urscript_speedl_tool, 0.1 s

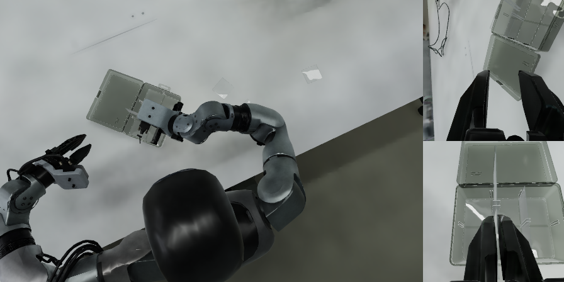R -155 733 147, -70 66 26, 37 3 93, 2. L -295 664 77, 49 56 67, 6 74 -66, 26. Camera 846, 0 99 12, 100 0 0

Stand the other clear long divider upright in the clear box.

speedl(in_tool([-0.010, -0.002, 0.013, 0.00, 0.00, 0.00]), a=5) # right
rq_move(255) # right
speedl(in_tool([-0.017, -0.002, -0.023, -0.01, 0.02, -0.11]), a=5) # left
rq_move(173) # left
